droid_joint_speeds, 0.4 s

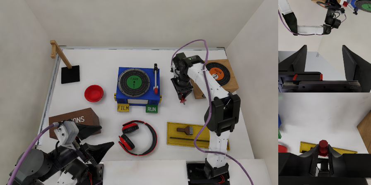R joints 16 129 113 -79 2 0, 370 -201 82, -7 -5 -100, 28 -96 3, 20. L joints -32 24 55 -39 20 -17, 122 154 344, 61 -78 -14, 71 62 -34, 75. Camera 35 49 887, 41 -2 -91, -1 -100 2

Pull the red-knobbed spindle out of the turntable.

[0.00, 0.13, 0.07, -0.03, -0.01, 0.00, 1.00, -0.52, 1.25, 0.84, -0.69, -0.23, -0.02, 0.30]
